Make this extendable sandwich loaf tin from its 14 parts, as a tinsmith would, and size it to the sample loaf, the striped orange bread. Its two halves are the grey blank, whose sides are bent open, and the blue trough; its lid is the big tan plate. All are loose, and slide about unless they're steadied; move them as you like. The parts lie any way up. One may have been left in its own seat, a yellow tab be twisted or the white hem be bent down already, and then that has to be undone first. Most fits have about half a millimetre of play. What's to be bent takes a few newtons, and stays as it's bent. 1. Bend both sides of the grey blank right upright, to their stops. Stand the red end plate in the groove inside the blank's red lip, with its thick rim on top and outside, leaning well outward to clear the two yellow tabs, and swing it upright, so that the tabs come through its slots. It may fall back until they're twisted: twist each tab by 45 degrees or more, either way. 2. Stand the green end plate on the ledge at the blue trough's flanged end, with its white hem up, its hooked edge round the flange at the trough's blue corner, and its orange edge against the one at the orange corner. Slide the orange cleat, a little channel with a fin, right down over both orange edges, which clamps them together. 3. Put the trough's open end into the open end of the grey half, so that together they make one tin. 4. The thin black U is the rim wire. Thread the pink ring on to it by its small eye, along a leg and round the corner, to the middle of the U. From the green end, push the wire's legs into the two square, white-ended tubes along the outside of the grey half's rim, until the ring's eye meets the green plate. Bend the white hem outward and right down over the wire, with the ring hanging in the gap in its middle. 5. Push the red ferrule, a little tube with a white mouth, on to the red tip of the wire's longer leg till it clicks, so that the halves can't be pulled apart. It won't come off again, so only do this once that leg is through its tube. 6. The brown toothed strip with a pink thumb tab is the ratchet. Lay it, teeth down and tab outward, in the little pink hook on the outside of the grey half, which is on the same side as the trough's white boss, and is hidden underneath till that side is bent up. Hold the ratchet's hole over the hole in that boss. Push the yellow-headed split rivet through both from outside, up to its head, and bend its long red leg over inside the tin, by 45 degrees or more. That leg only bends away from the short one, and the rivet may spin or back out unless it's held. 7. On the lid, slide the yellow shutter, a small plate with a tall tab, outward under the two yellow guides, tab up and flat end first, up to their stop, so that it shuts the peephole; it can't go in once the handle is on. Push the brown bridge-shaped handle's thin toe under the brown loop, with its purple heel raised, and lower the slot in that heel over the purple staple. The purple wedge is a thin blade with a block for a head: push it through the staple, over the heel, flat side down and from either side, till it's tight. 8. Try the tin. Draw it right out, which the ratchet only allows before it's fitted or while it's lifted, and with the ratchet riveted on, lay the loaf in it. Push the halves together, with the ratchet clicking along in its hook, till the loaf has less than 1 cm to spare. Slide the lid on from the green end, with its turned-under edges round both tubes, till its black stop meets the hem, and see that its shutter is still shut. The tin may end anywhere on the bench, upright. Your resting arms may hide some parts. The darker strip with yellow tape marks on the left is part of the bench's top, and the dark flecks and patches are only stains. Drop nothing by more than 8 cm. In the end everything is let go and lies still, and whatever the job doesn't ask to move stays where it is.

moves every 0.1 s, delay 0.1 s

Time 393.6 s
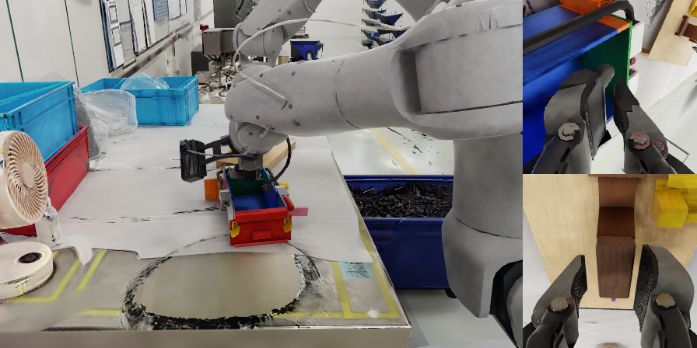C522 R498587526499600502407498537035e557476537 L491582458486567573486426566000e548517352

R488468511498512502500
R482473518498516503500
R479481521497518504500
R480490522497518503500
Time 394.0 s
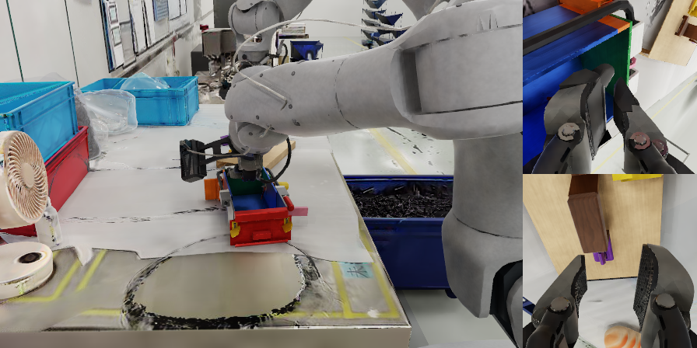C522 R492577531496600499417497556035e560474539 L491582458486567573486426566000e548517352

R480495522497518503500
R480500522498519503500
R481502522498519503500
R482506520497518502500
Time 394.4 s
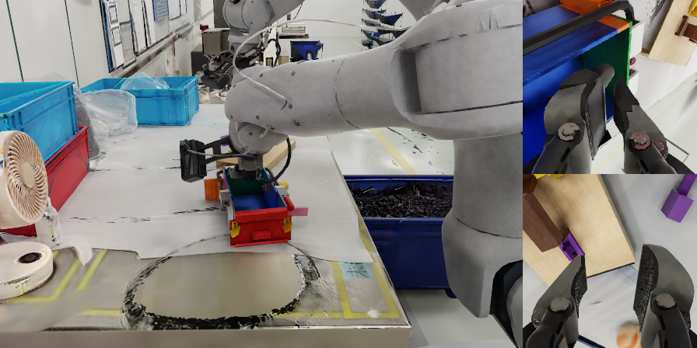C522 R484576540490599497436496576035e558477541 L491582458486567573486426566000e548517352

R485509518497516502500
R489508514498511501500
R493509510499508501500
R493509508499507501500
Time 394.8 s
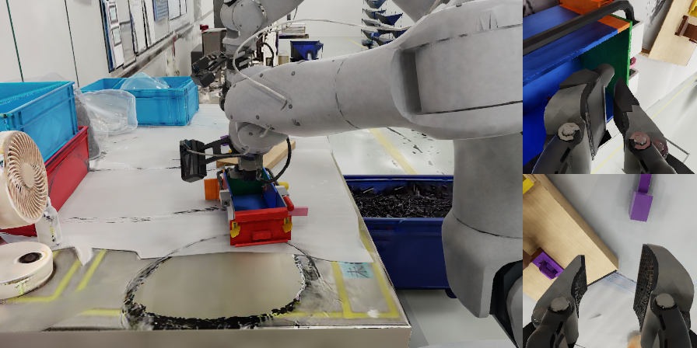C522 R479578546486599496450496587035e556481543 L491582458486567573486426566000e548517352

R495509506499506500500
R495507505499505500500
R497506503499503500500
R498506503499503500500
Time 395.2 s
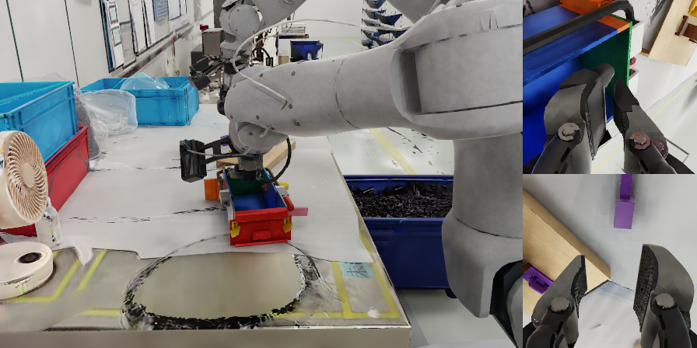C522 R478581549486599496456497590035e554484544 L491582458486567573486426566000e548517352

R497505502499503501500
R497505502500503501500
R497505502500503500500
R498503501
